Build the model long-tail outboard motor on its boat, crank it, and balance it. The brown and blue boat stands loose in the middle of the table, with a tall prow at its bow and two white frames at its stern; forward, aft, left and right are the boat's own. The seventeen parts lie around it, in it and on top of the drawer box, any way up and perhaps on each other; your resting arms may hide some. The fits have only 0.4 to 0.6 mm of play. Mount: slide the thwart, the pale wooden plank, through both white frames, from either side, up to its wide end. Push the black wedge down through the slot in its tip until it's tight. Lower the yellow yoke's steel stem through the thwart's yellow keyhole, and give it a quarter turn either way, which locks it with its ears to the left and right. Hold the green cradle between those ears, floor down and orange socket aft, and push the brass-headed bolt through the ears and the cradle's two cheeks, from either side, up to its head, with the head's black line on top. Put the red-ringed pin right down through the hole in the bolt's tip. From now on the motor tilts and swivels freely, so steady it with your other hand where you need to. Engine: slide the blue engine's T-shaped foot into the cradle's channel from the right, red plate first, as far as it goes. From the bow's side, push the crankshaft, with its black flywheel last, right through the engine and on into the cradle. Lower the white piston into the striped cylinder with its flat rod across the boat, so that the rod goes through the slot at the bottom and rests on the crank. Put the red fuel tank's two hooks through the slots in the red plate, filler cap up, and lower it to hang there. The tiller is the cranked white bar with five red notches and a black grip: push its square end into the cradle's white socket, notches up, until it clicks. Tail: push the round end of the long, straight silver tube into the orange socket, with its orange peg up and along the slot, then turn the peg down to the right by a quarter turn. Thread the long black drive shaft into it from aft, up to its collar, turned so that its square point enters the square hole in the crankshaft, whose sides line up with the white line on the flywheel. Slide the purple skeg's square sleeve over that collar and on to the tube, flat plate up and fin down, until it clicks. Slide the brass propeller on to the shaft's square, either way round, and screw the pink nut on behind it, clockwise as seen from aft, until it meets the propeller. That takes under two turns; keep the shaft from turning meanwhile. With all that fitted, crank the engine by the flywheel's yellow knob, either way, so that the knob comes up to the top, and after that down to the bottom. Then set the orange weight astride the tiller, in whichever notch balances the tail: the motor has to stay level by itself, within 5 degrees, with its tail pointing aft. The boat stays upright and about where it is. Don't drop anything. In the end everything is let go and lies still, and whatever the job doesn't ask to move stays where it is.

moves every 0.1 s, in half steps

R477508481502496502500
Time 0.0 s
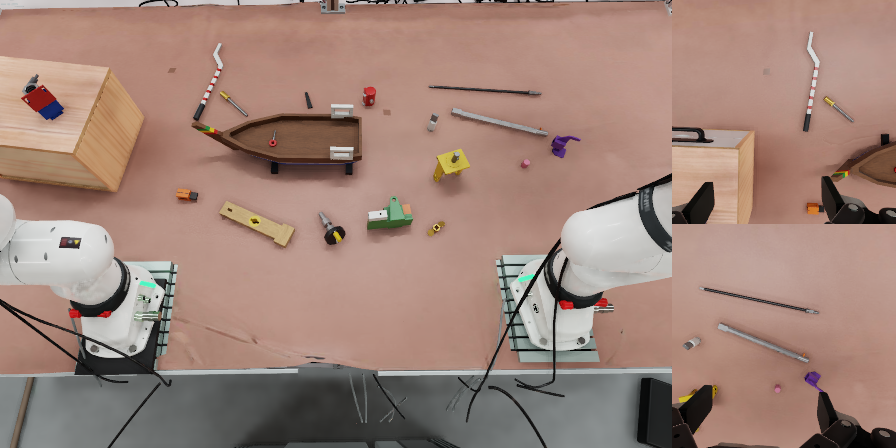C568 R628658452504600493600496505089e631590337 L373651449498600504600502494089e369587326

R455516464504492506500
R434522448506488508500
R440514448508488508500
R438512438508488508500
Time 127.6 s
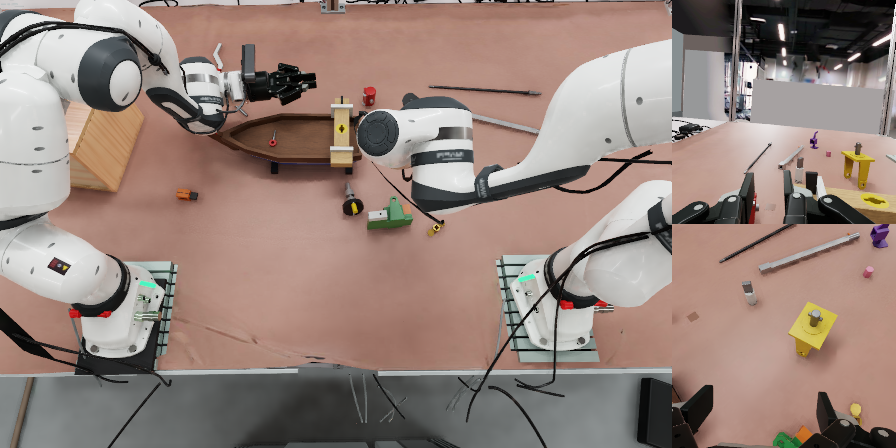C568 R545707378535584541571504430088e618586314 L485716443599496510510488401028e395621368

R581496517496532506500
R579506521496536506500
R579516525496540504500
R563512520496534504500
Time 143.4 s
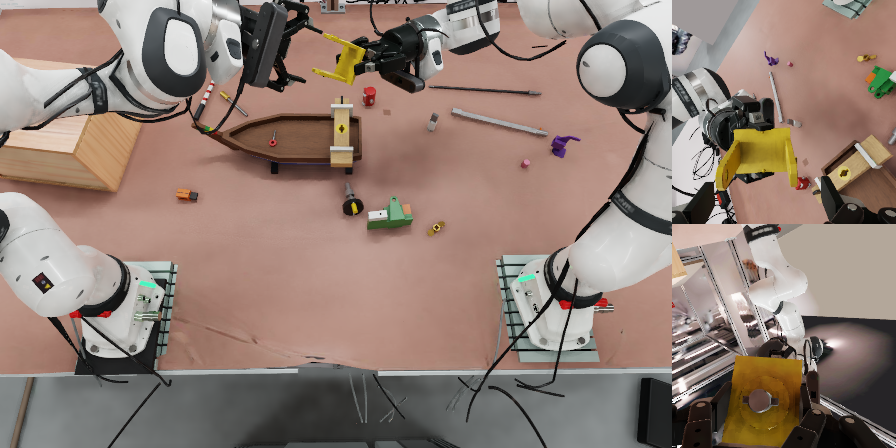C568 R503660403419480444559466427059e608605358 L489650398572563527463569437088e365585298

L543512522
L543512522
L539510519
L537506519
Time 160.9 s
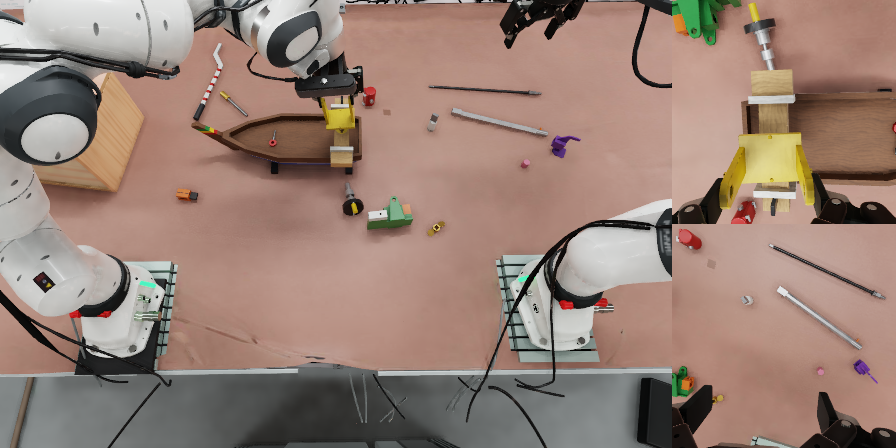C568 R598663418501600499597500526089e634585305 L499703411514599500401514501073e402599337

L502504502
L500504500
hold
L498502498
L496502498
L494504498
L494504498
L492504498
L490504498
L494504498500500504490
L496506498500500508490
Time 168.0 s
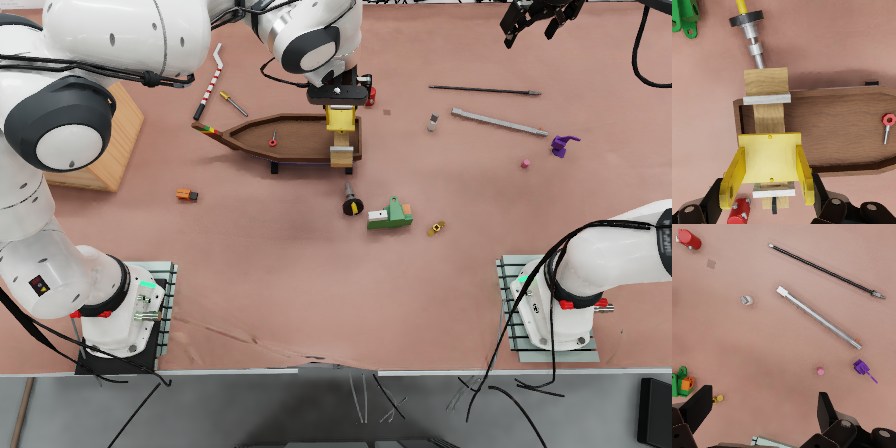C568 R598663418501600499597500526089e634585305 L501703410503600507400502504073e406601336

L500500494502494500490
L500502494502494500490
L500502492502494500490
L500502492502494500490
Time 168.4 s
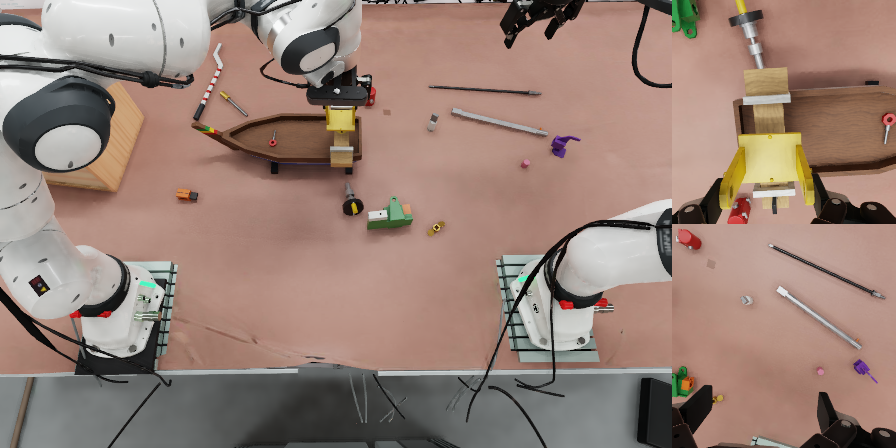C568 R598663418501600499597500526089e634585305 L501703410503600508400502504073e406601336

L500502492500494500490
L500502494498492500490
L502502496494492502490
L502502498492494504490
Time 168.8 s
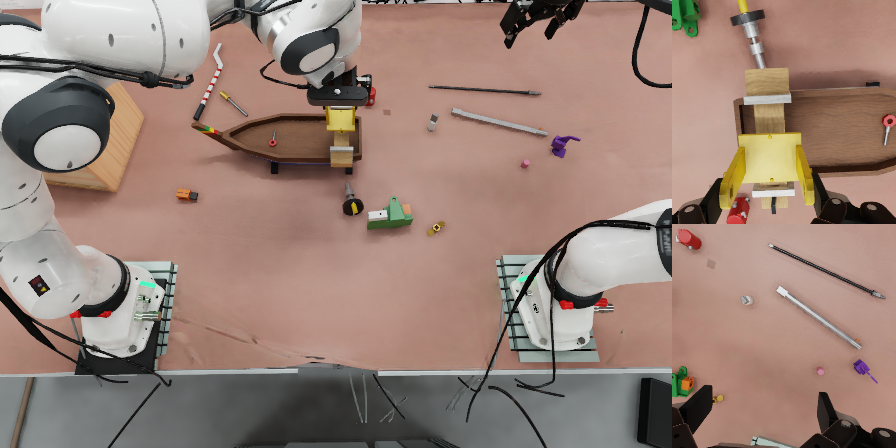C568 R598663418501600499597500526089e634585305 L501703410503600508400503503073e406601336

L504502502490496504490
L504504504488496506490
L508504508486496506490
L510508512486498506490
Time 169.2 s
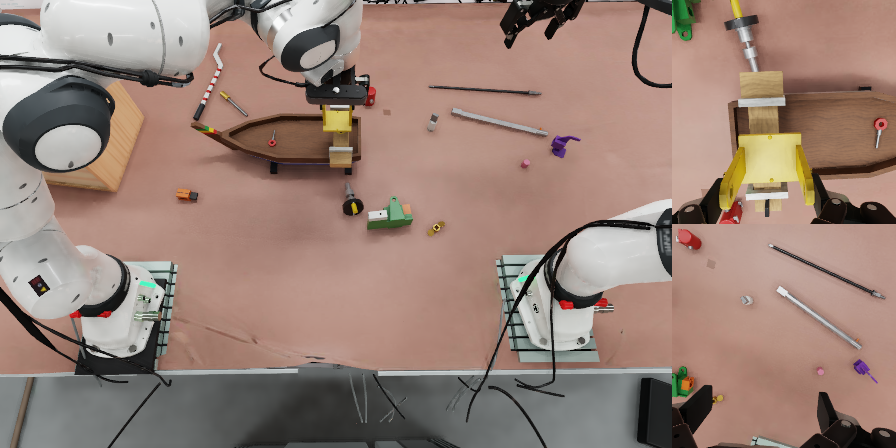C568 R598663418501600499597500526089e634585305 L498703409499600505400499501073e406601336

L521508517486498502490
L533510517488500498490
L535510517490500496490
L535510515492502494490
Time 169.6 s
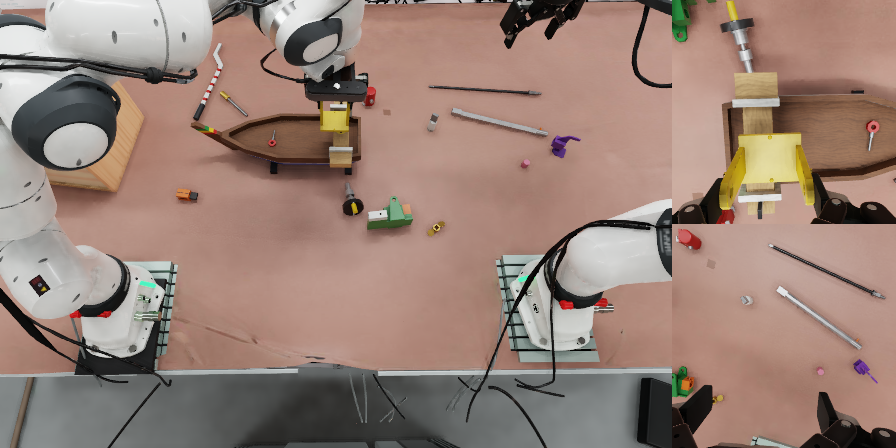C568 R598663418501600499597500526089e634585305 L497703410497600503400497500073e407602338

L535510515494502494490
L536510513494502494490
L536510513494502494490
L534510513494502494490
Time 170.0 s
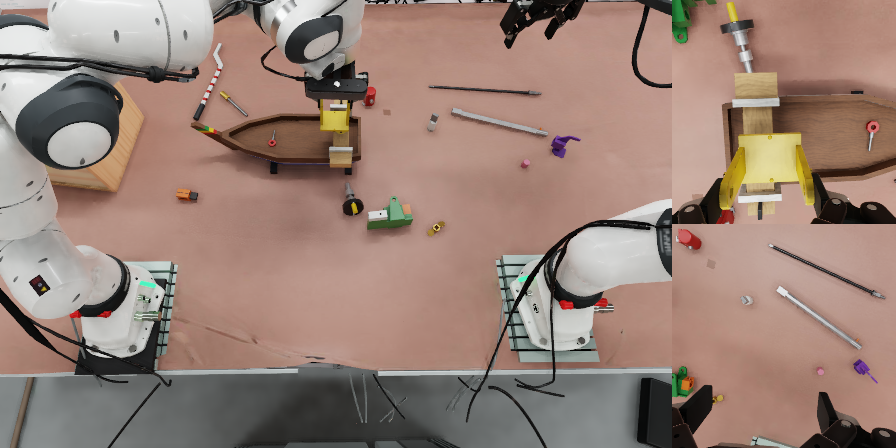C568 R598663418501600499597500526089e634585305 L497703410497600501400497500073e407603338

L534510511496502494490
L534510511498502492490
L534510509500500492490
L534510509500500492490
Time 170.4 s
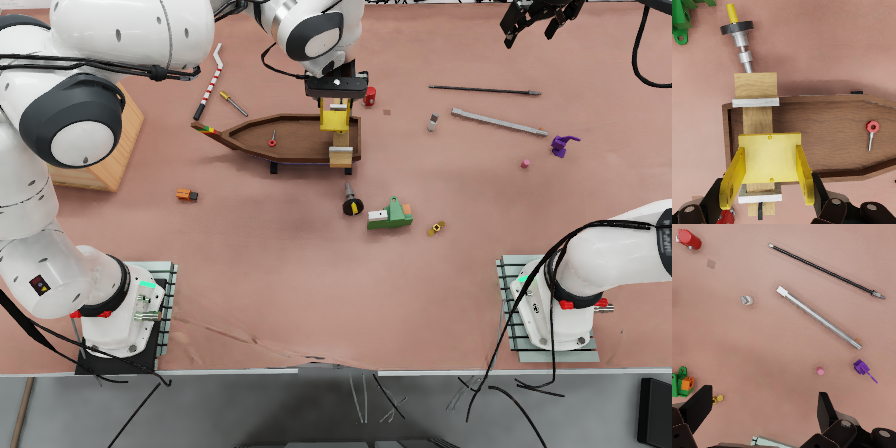C568 R598663418501600499597500526089e634585305 L497703410497600500400497501073e408603339

L534510509500500492490
L534510509500500492490
L534510509500500492490
L534510509500500492490
L534510509500500492490
L526508507500500492490
L516504505500500492490
L506502502500502490490
L498498500500502490490
L500494500500502492490
L500490500500500494490
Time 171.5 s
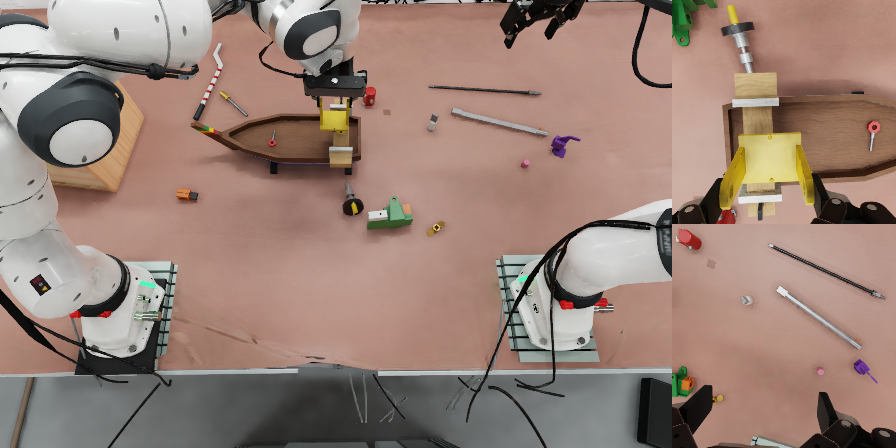C568 R598663418501600499597500526089e634585305 L497703411498600499400498501073e407603339

L506488500502500498490
L510486500
L516486501502500502490
L522486501502500506490
L528486503502500508490
L534486507504500510490
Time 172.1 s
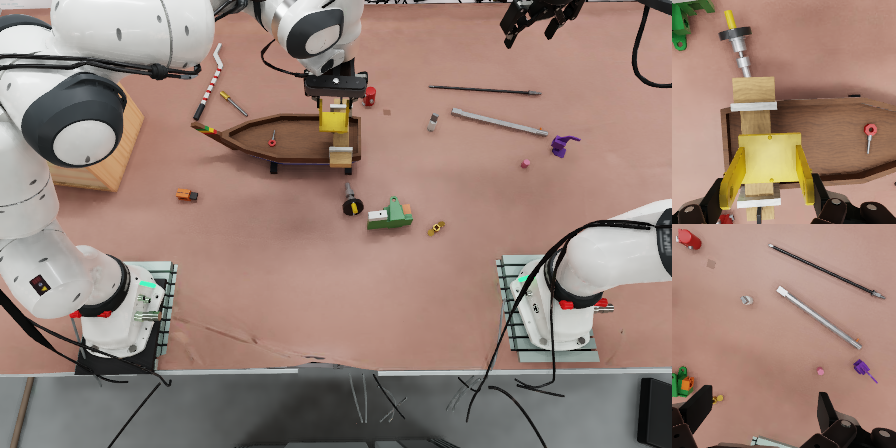C568 R598663418501600499597500526089e634585305 L497703410495600497400495502073e408604339

L538488511506500508490
L538488511506498508490
L538490511506498504490
L538492513506498502490
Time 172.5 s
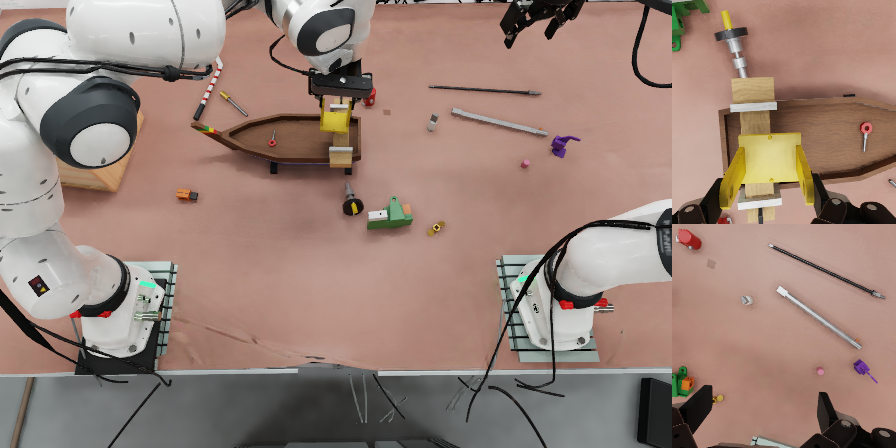C568 R598663418501600499597500526089e634585305 L498703410490600497400491503073e411606341

L536494511506498500490
L536494511508496498490
L534496511508496498490
L534496511508498498490
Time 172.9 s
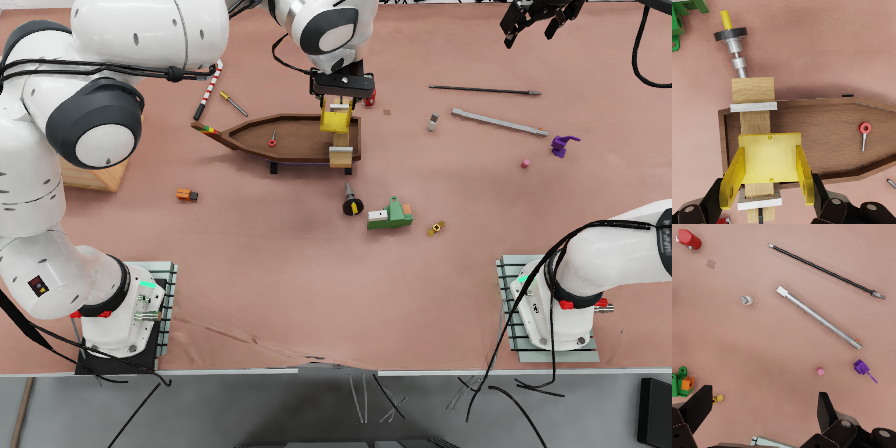C568 R598663418501600499597500526089e634585305 L499703410489599497401489503073e412607341

L534496511508498496490
L534498511506498496490
L534498511506498496490
L532498511506498496490
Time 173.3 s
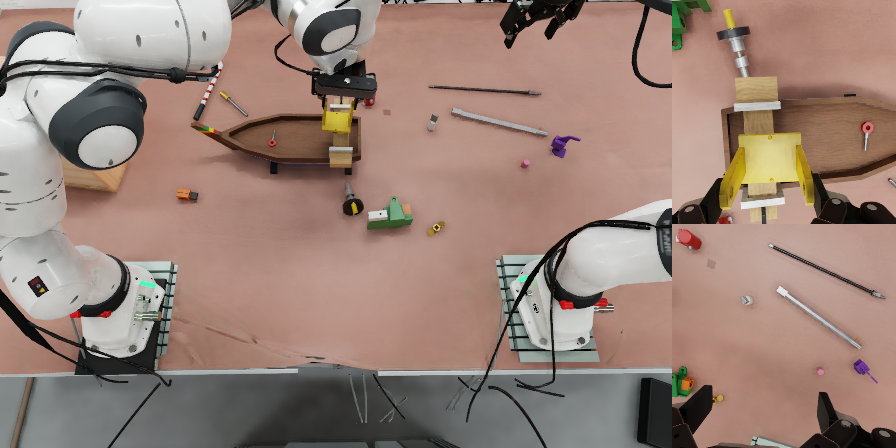C568 R598663418501600499597500526089e634585305 L500703410489599497401489502073e413608341

L524498511506498496490
L516498511
L504496508
L498496506
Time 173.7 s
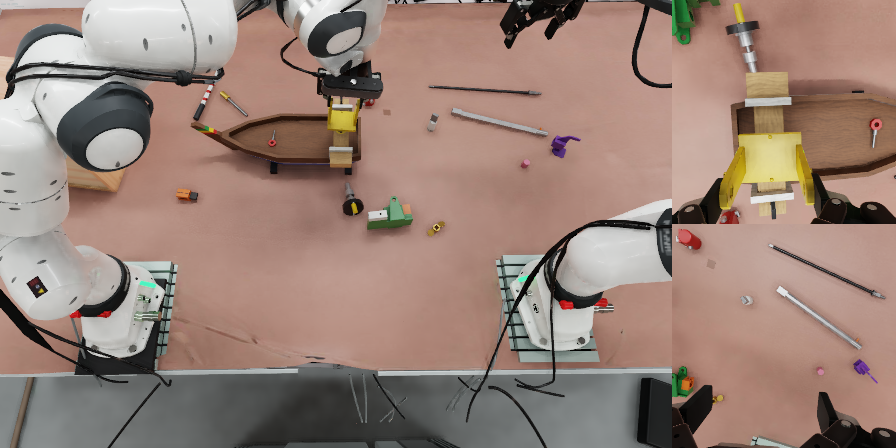C568 R598663418501600499597500526089e634585305 L503703411490600499400490502073e414609341

L498496504
L496496502
L494496498
L494492498
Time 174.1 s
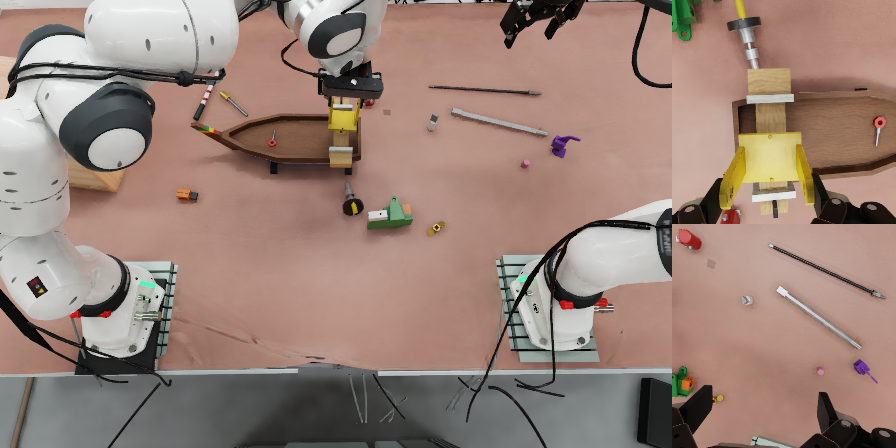C568 R598663418501600499597500526089e634585305 L503704412491600500400491501073e415610342

L494490498
L494488498
L494488498
L494488498
L496496498
L498504498
L498506498502500498490
L498508498
L496508498
L496510498502500496490
L494510498
L494510498500500494490
L494510498500500494490
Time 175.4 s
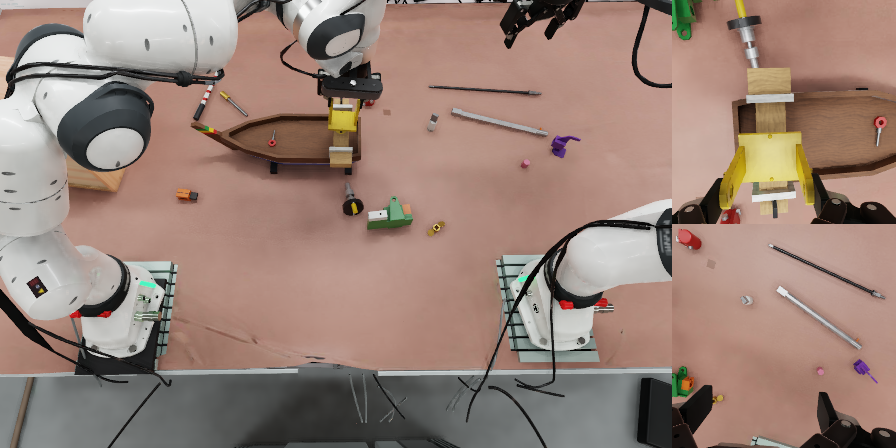C568 R598663418501600499597500526089e634585305 L503704412491600500400491501073e414609341

L494510498500500492490
L492510498500500492490
L492510496500500492490
L492510494498500492490
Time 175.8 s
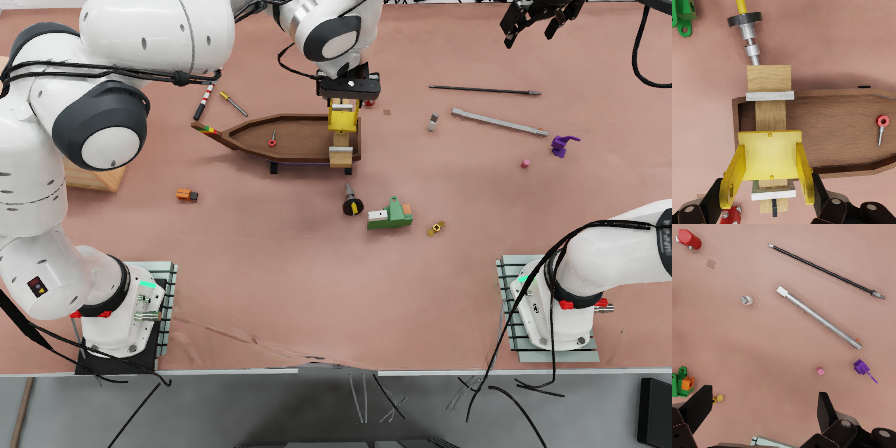C568 R598663418501600499597500526089e634585305 L503705412493600502400493501073e413608341

L492510494498500492490
L492510494498502492490
L492510492496502492490
L492510492496502492490
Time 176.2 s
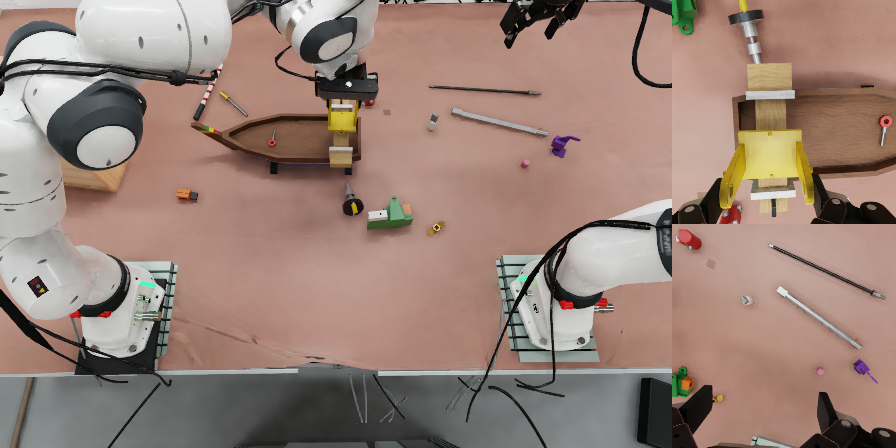C568 R598663418501600499597500526089e634585305 L502705413495600502400495500073e412607341

L492510490496502492490
L494510490496504492490
L494512490496504492490
L494512490496504494490
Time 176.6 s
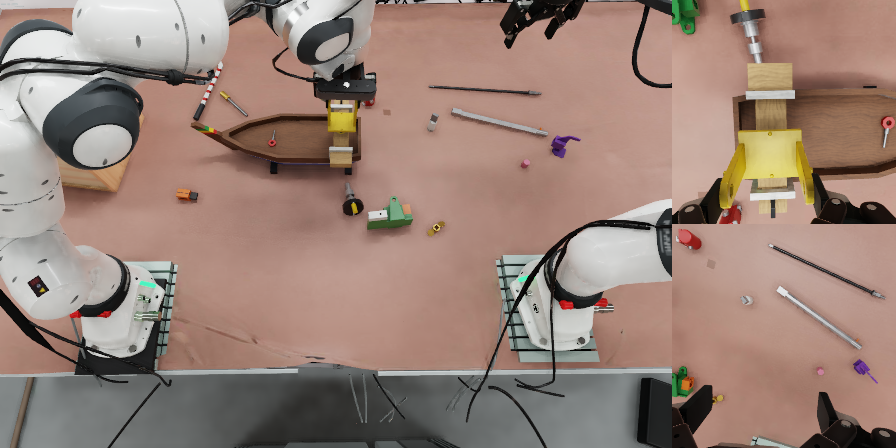C568 R598663418501600499597500526089e634585305 L502706413497600502400497500073e412607340

L494514490496504494490
L494516490496504494490
L496516490496504494490
L496520490496504496490
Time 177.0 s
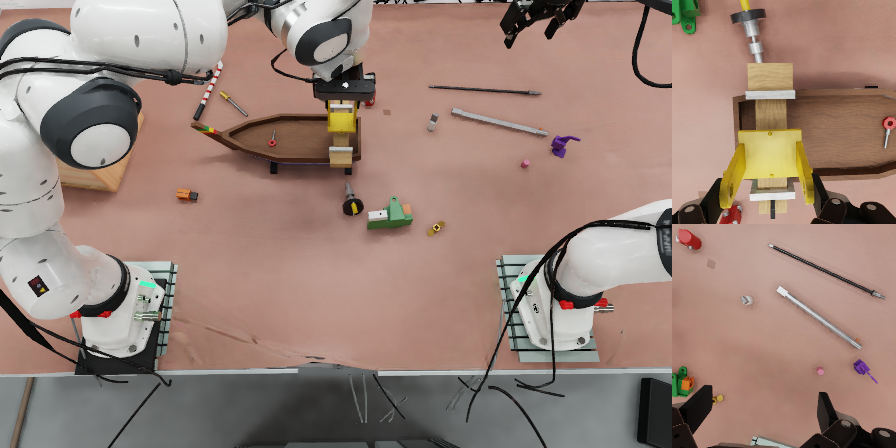C568 R598663418501600499597500526089e634585305 L502706413497600502400497499073e411606340

L496522490496504496490
L496524490496504496490
L496526490496504496490
L496530490496504496490
L496532490496504496490
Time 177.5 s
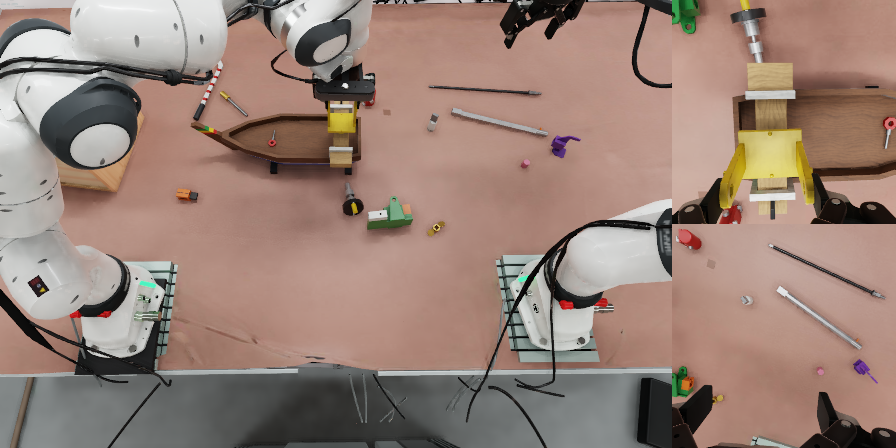C568 R598663418501600499597500526089e634585305 L502707413498600502400498499073e411606340

L496534490496504496490
L496536490496504496490
L496538490496504496490
L496540490496504496490
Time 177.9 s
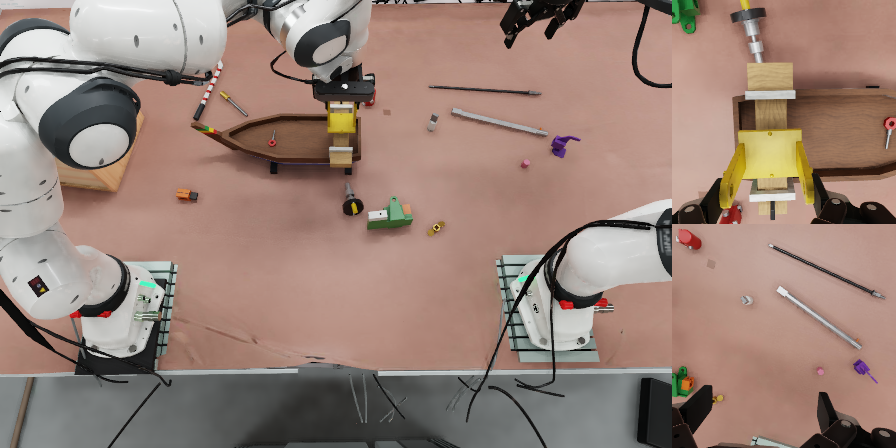C568 R598663418501600499597500526089e634585305 L502707413498600502400498499073e411606340

L496538490496504498490
L498538490496504498490
L498538490496504498490
L498538490496504498490
L498538490496504498490
L498536490496504498490
L498536490496504498490
L498536490496504498490
L498536490496504498490
L498536490496504498490
L498536490496504498490
L498536490496504498490
L498536490496504498490
L498528492502504498490
L498518494508504496490
L498510492508504496490
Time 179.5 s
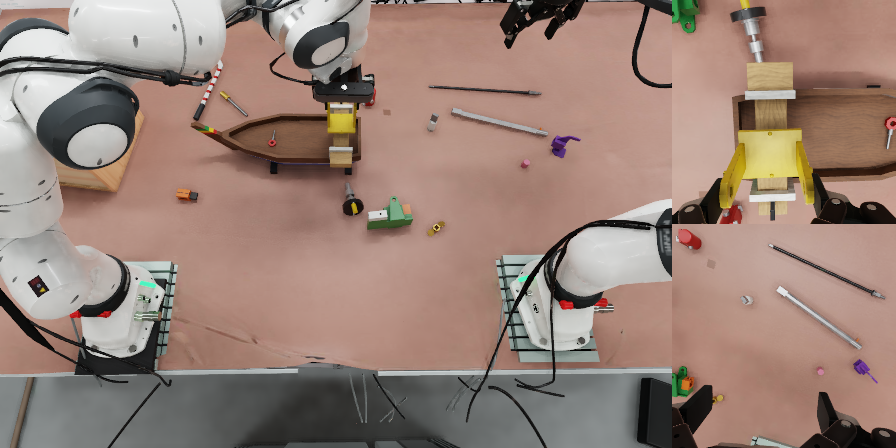C568 R598663418501600499597500526089e634585305 L502707412499600503400499500073e411605340

L498504492508504498490
L498500494506502498490
L498498494
L498498494
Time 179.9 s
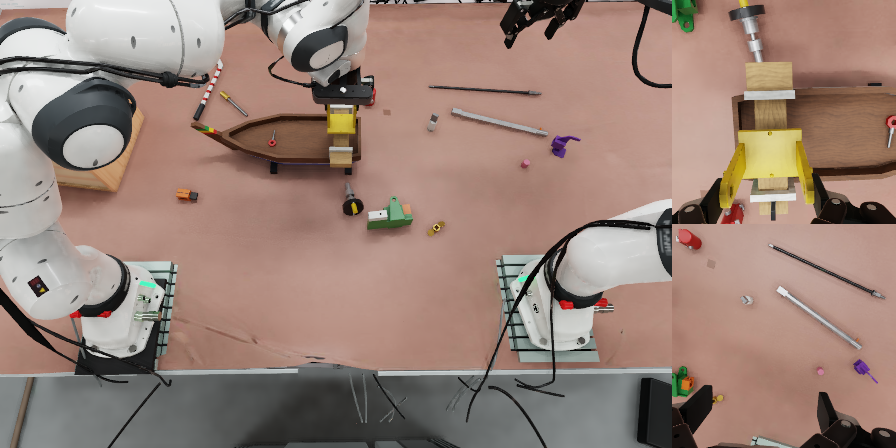C568 R598663418501600499597500526089e634585305 L502707412499600505400499501073e410605339

L498498496
L498498496
L498500496
hold
hold
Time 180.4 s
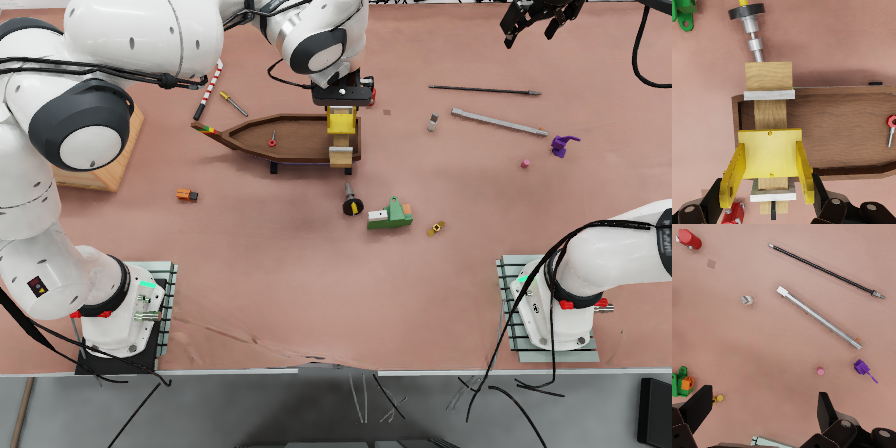C568 R598663418501600499597500526089e634585305 L502707412500600506400500501073e410604339

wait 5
L500504500
L500510500
L500514500
L500518500
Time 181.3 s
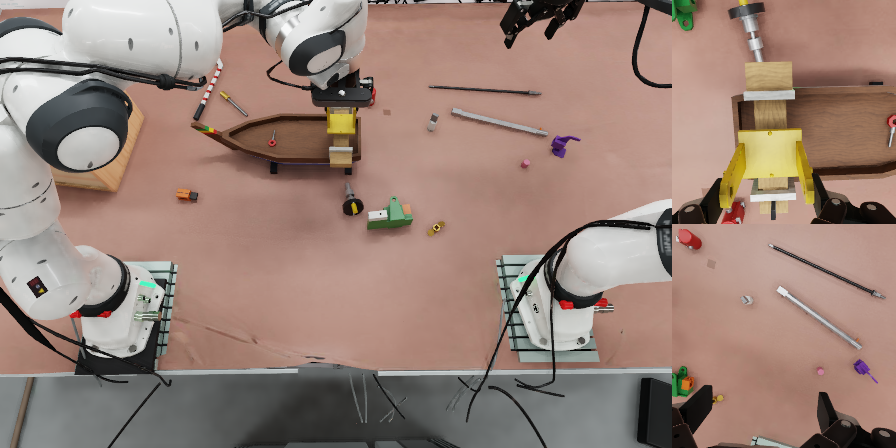C568 R598663418501600499597500526089e634585305 L501707412500600507400500501073e409604338

L500522500
L500524500
L500526500
L500526500
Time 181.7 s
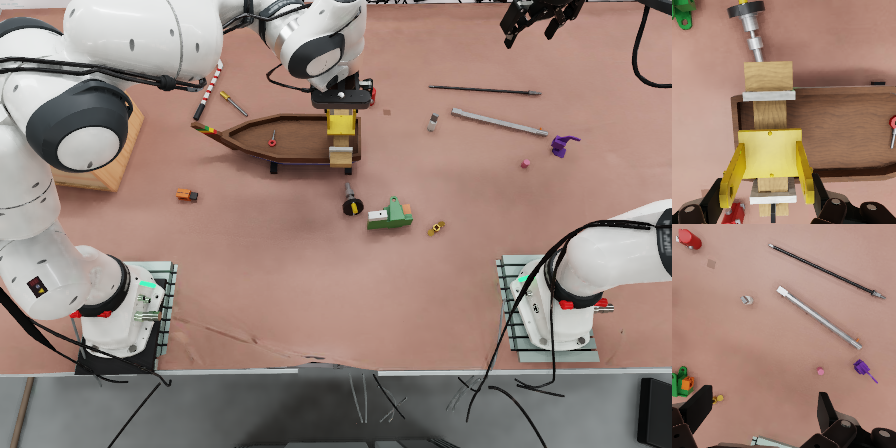C568 R598663418501600499597500526089e634585305 L501709412501600507400500501073e409604338

L502524500
L502520500
L502518500
L502518500
L502518500
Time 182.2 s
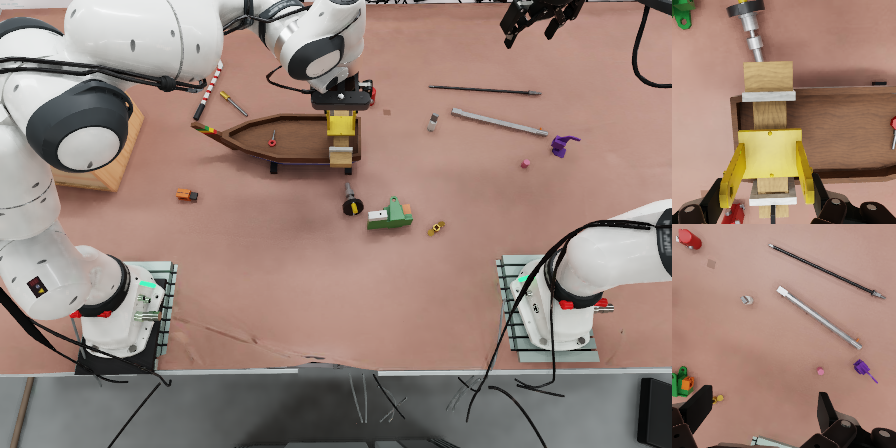C568 R598663418501600499597500526089e634585305 L501710412501600507400501501073e410604338

L502518500
L502514500
L502510500
L502504500
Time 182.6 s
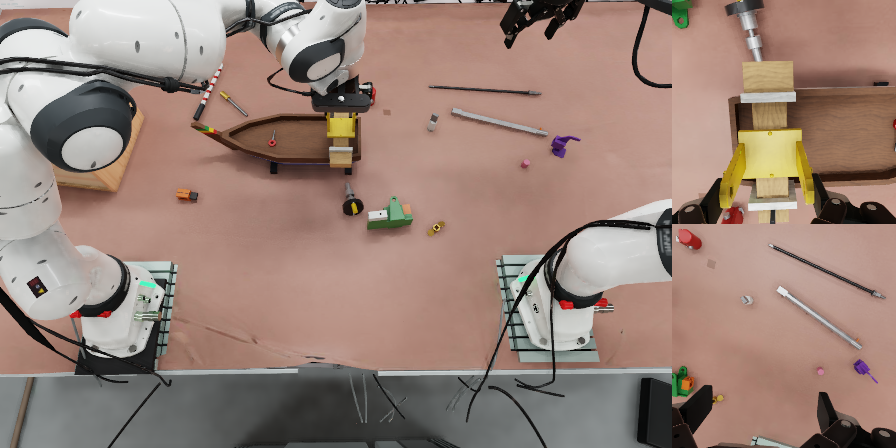C568 R598663418501600499597500526089e634585305 L501711412500600507400500501073e410604338

hold
hold
L500500500498486502490
L500500500498470502490
L500500500498460502490
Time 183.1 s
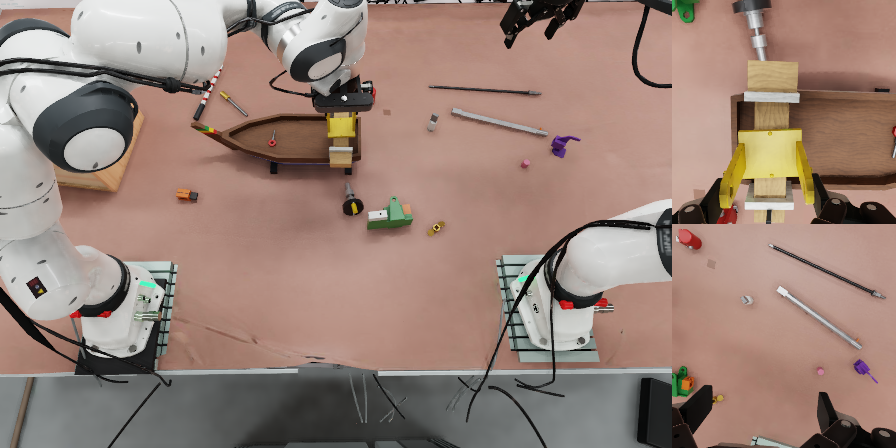C568 R598663418501600499597500526089e634585305 L501711412500600507400500495073e411605338

L500500500498454500490
L500500500498452500490
L500500500498450500490
L500500500498450500490
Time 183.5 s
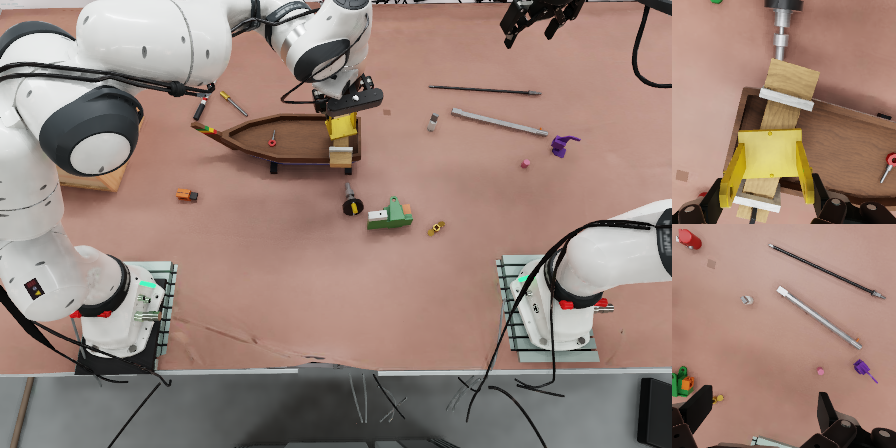C568 R598663418501600499597500526089e634585305 L501711411497600507405499468073e412605338

L500500500496450500490
L498500500496450498490
L498500500496450498490
L498500500496450498490
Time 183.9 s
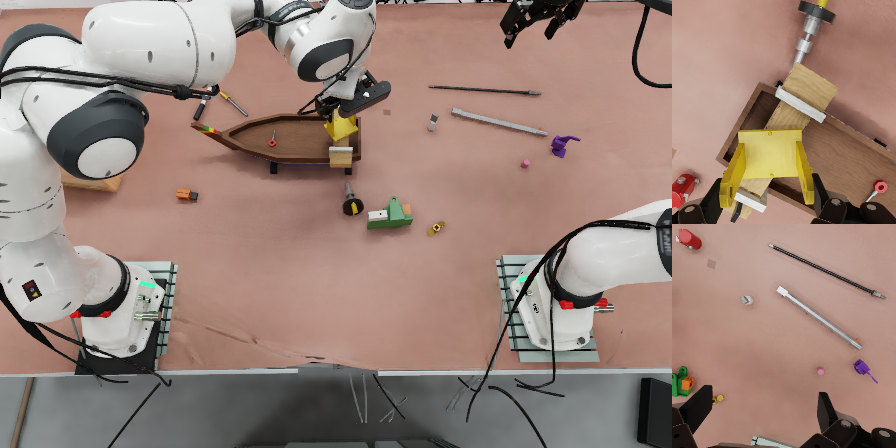C568 R598663418501600499597500526089e634585305 L501711411495600507415500448073e414606337

L498500500496450498490
L498500500496450498490
L500500500496450498490
L500500500496450498490
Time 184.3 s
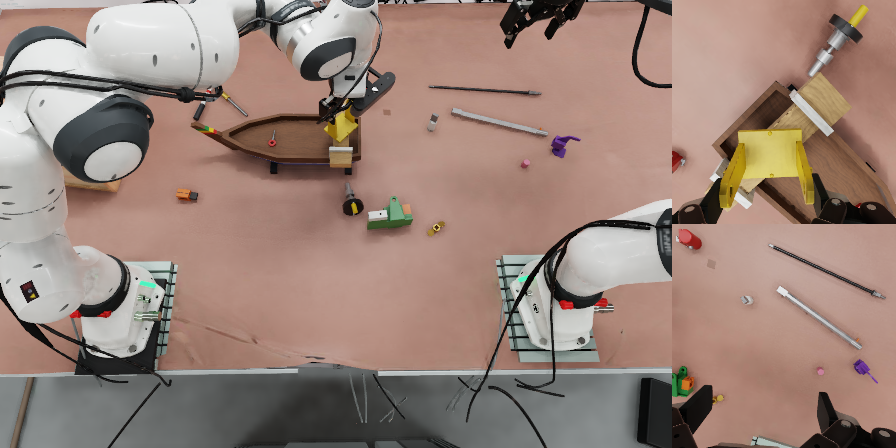C568 R598663418501600499597500526089e634585305 L501711411494600506433500425073e415607337

L500500500494448498490e504508510
L500500500494448498490e504508512
L500500500494448498490
L500500500494450498490
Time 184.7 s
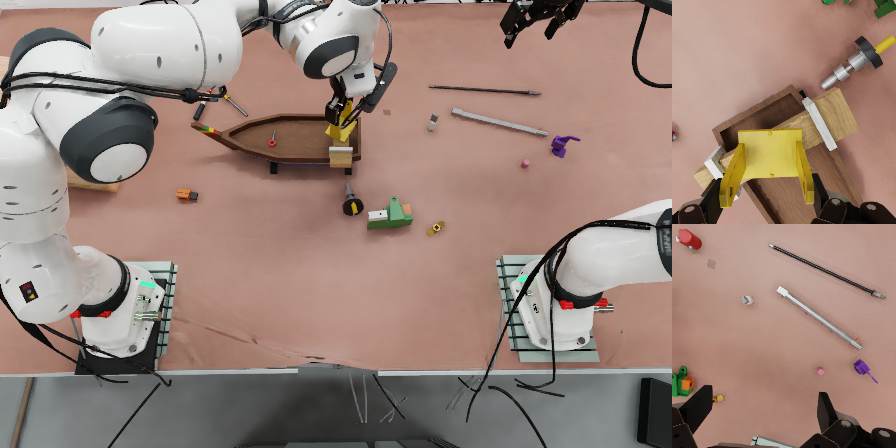C568 R598663418501600499597500526089e634585305 L501711411493600505455501411073e416608337

L498500500494450498490
L498500500494450498490
L500500500494448498490
L500500500494450498490
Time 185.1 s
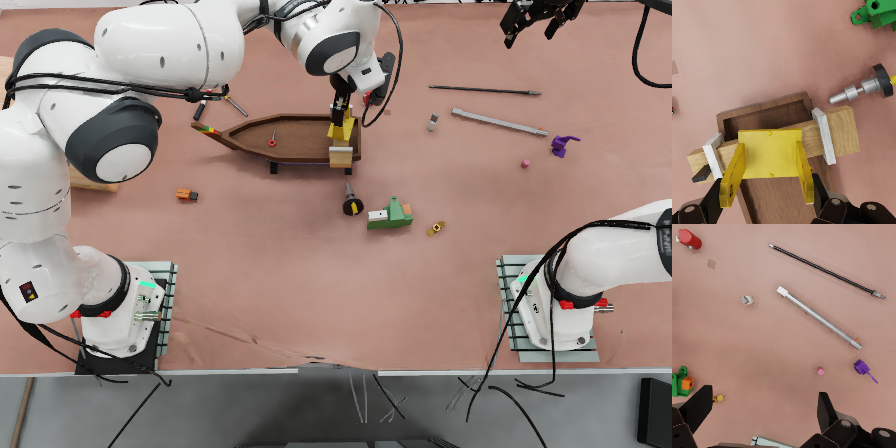C568 R598663418501600499597500526089e634585305 L501711411492600502477500403073e417609337

L500500498496450498490
L500500498496464498490
L500500500496478498490
L500500500496490498490
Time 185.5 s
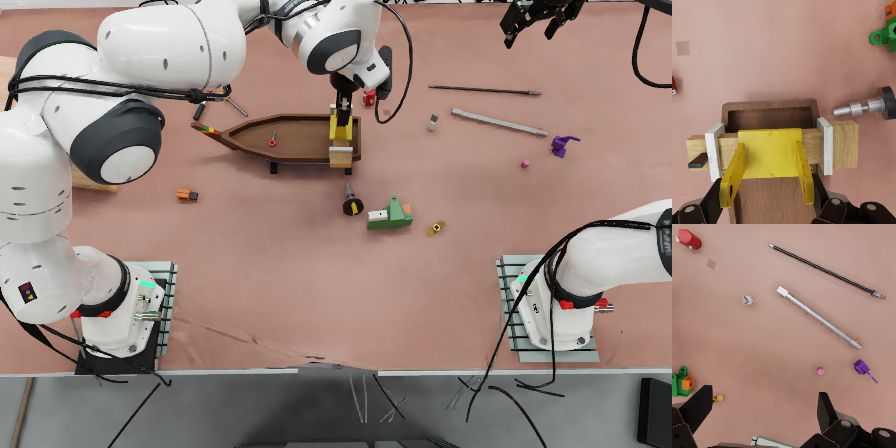C568 R598663418501600499597500526089e634585305 L501711411492600501497501400073e417609337

L500500500496494498490
L500500500496496498490
hold
hold
